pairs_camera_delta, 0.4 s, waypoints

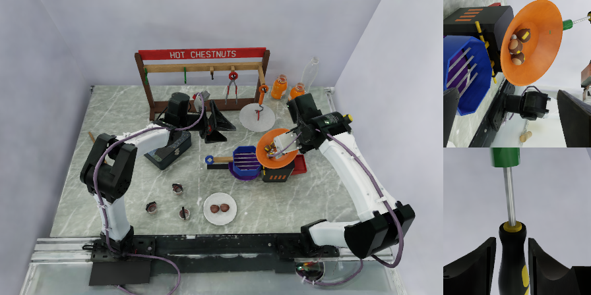R 318 -54 829, 38 -2 92, -40 -91 14, 26. L 19 -53 925, 94 -2 35, 32 -36 -88, 88. Camera 953, 3 -52 -85

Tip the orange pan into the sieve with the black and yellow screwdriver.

R: position x=-24 y=-16 z=-30 rotation rx=+5.6 ry=+7.9 rz=-10.5 grip=-26 | L: position x=+1 y=-1 z=-1 rotation rx=+0.8 ry=+0.0 rz=-0.2 grip=+1
